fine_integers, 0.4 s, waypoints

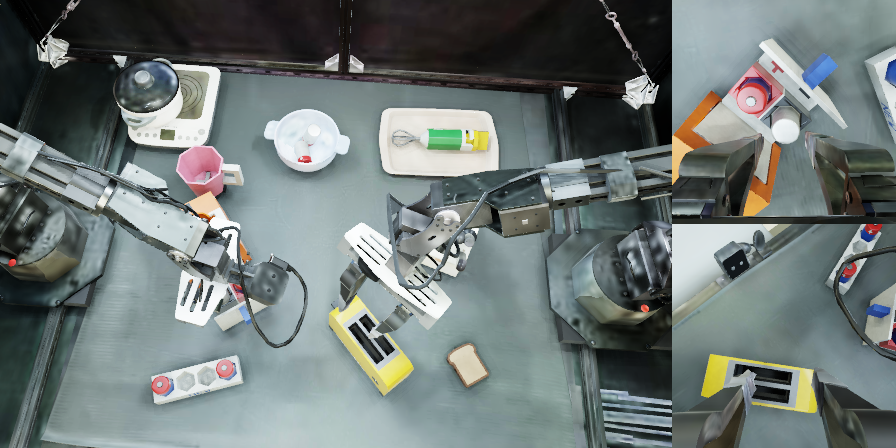R -120 -54 172, -35 34 -87, 64 77 4, 42. L -64 166 77, 3 2 -100, -98 18 -2, 33. Camera -305 -25 877, 41 1 -91, 7 -100 2
-11974,-5388,17244,-8922,-25056,-2834,4165,-6373,16573,7702,-19952,23862,-28,3321

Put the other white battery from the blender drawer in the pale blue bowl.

-13496,-5704,16408,-9006,-24725,-2455,4216,-6563,16524,7478,-19982,23993,-129,3343
